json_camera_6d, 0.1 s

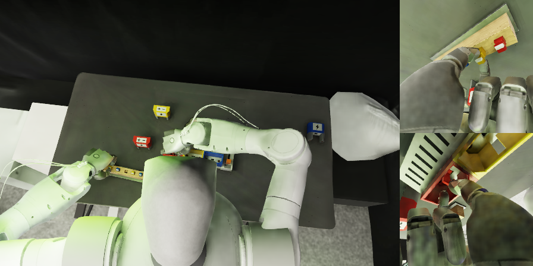R -109 78 1171, -9 28 96, 97 25 2, 10, tips -46 -82 194, -44 -97 193, -29 -73 101, -9 -77 96, 10 -85 87. L -360 141 1163, -1 34 94, 17 -93 34, 9, tips -40 88 191, -41 104 191, -23 80 98, -2 81 92, 15 86 84. Camera 1199, 1 -35 -94
{"right": {"position": [-0.109, 0.078, 1.171], "rotation": [0.230, -0.928, 0.292, 0.969, 0.246, 0.017], "gripper": 0.010, "thumb": [-0.046, -0.082, 0.194], "index": [-0.044, -0.097, 0.193], "middle": [-0.029, -0.073, 0.101], "ring": [-0.009, -0.077, 0.096], "little": [0.010, -0.085, 0.087]}, "left": {"position": [-0.360, 0.141, 1.163], "rotation": [-0.985, -0.165, 0.046, 0.171, -0.925, 0.338], "gripper": 0.009, "thumb": [-0.040, 0.088, 0.191], "index": [-0.041, 0.104, 0.191], "middle": [-0.023, 0.080, 0.098], "ring": [-0.002, 0.081, 0.092], "little": [0.015, 0.086, 0.084]}}

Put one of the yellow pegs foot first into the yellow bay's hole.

{"right": {"position": [-0.109, 0.078, 1.171], "rotation": [0.230, -0.928, 0.293, 0.969, 0.246, 0.017], "gripper": 0.011, "thumb": [-0.046, -0.082, 0.194], "index": [-0.044, -0.097, 0.193], "middle": [-0.029, -0.073, 0.101], "ring": [-0.009, -0.077, 0.096], "little": [0.010, -0.085, 0.087]}, "left": {"position": [-0.360, 0.134, 1.146], "rotation": [-0.985, -0.166, 0.047, 0.172, -0.927, 0.332], "gripper": 0.007, "thumb": [-0.040, 0.088, 0.191], "index": [-0.041, 0.104, 0.191], "middle": [-0.023, 0.080, 0.098], "ring": [-0.002, 0.081, 0.092], "little": [0.015, 0.086, 0.084]}}
